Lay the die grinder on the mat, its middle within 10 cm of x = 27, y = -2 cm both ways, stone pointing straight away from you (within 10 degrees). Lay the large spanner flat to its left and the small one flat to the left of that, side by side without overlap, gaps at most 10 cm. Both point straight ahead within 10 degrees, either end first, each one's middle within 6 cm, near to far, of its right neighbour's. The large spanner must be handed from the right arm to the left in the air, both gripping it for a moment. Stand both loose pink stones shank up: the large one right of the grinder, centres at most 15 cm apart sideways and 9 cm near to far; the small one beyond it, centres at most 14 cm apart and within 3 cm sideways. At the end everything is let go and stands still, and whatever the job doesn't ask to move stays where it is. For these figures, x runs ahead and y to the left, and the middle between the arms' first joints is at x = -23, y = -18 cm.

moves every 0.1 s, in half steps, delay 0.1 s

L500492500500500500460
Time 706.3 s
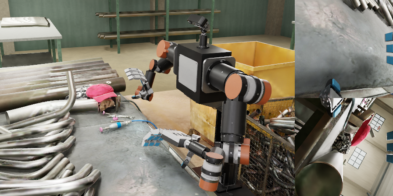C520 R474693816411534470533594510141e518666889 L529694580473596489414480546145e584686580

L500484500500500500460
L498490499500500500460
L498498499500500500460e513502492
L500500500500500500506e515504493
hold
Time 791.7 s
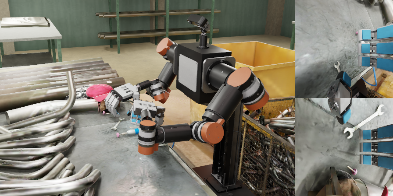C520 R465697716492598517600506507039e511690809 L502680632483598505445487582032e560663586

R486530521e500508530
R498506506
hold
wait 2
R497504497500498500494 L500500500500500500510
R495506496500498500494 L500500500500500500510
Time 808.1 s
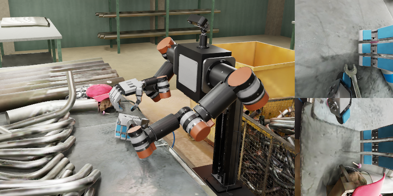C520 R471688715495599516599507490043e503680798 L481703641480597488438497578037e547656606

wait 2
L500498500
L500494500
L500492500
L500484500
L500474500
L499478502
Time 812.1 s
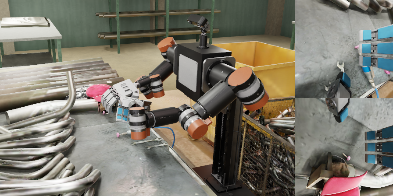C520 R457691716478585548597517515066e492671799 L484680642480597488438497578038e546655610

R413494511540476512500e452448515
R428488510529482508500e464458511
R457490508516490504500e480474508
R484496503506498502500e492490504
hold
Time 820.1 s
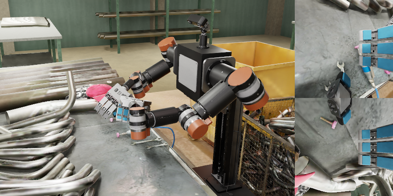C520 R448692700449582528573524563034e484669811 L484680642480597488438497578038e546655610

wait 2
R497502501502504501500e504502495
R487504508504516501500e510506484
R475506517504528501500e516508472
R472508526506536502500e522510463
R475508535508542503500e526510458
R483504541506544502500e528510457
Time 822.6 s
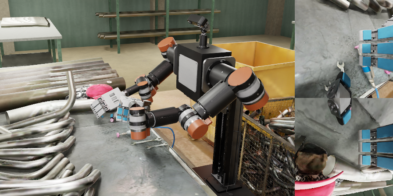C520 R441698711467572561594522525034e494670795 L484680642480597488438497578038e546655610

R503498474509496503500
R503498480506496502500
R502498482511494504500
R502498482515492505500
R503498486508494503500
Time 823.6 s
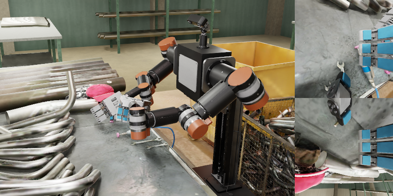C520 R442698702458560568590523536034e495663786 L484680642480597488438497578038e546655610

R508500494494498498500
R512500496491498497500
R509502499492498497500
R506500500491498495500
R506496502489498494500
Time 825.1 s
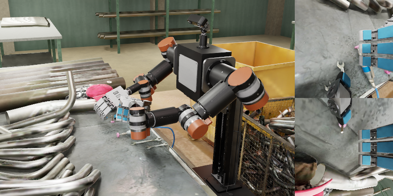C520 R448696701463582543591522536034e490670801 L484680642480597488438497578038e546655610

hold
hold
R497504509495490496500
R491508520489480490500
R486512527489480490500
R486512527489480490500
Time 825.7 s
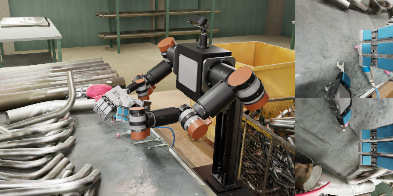C520 R447697704463586535588520544034e488672808 L484680642480597488438497578038e546655610

R483512524489480490500
R476510519489480490500
R477510517491482490500
R475508504496492494500e503506510
R476504491
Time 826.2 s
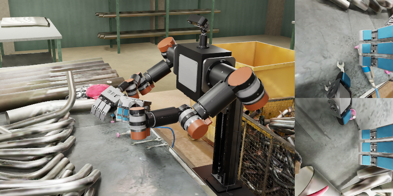C520 R442699708466592520580518557034e485673821 L484680642480597488438497578038e546655610

R495500479498498499500
R504500476500496500500
R514500478500494500500
R518500479500492500500
R518500479500492500500
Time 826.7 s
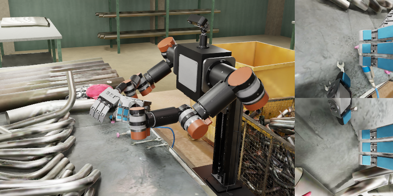C520 R443700703466592518578517560034e486673817 L484680642480597488438497578038e546655610

R518498481500494500500
R519500481500494500500
R518500479498494499500
R518500479498492499500
R520502480500492500500
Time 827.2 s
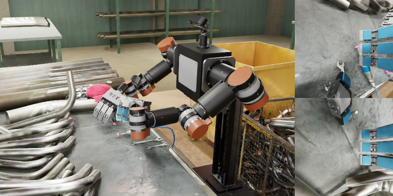C520 R448700697465592515574517565034e487673814 L484680642480597488438497578038e546655610

R518502481500494500500
R518500479500494500500
R520500480500494500500
R519502481500492500500
R508498494
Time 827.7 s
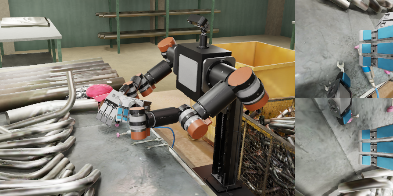C520 R453700691464592512569517570034e487672811 L484680642480597488438497578038e546655610

R495494507
R492488512500504500500
R493480514
R493476514500504500500
R494482511e495498507
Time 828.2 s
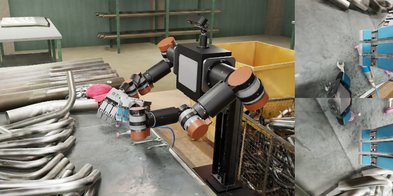C520 R452697694464593513570517569034e485670812 L484680642480597488438497578038e546655610

R497482509500504500500e499500504
R499478510499506497500
R493474513499506502500
R494474511501506503500
R494474511502506501500
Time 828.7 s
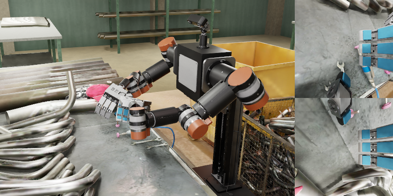C520 R451690697465592516574517565034e483668814 L484680642480597488438497578038e546655610

R498486506
R499496502
hold
Re505508498
Re505508498
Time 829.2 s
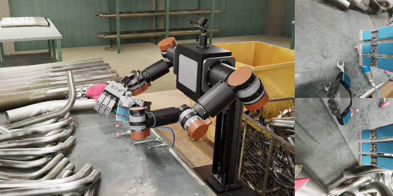C520 R450688698464592517575517564034e481666815 L484680642480597488438497578038e546655610

hold
hold
hold
R495482502e497496501
R489448513498502499500e490486503
R493426519e483478507
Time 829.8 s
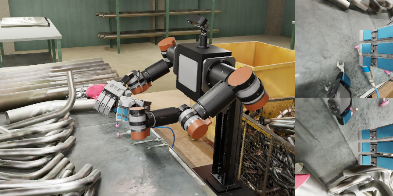C520 R449685699465592517575517564034e481666814 L484680642480597488438497578038e546655610

R500440517500498500500e486480503
R502474507e493490502
R500494500
hold
hold
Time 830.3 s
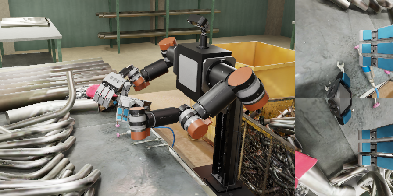C520 R449676701465592516575517564034e479663815 L484680642480597488438497578038e546655610

hold
hold
hold
hold
hold
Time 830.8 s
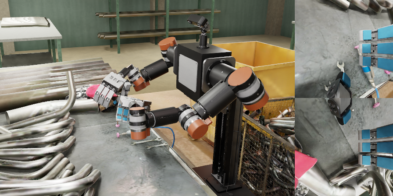C520 R449676701465592516575517564034e479663815 L484680642480597488438497578038e546655610

hold
hold
hold
hold
hold
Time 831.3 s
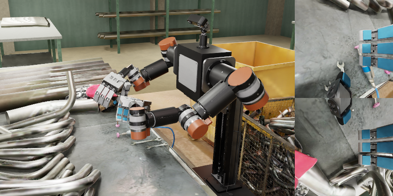C520 R449676701465592516575517564034e479663815 L484680642480597488438497578038e546655610

done
